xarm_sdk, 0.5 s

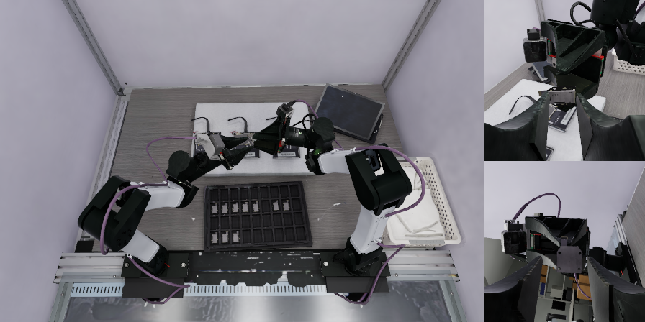R 317 -9 240, 16 98 12, 9 11 -99, 44. L 303 18 245, 43 -86 26, -88 -47 -11, 28. Camera -168 15 963, 50 2 -87, 0 -100 -2
right.set_servo_cartesian([317.1, -9.0, 240.2, -83.1, -4.3, -9.8])
right.set_gripper_position(418)
left.set_servo_cartesian([302.7, 17.7, 244.6, -22.0, -73.4, 139.5])
left.set_gripper_position(262)

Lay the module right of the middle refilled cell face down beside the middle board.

right.set_servo_cartesian([318.1, -9.0, 237.4, -83.5, -3.7, -9.7])
right.set_gripper_position(407)
left.set_servo_cartesian([302.7, 17.7, 244.6, -22.1, -73.3, 139.6])
left.set_gripper_position(160)
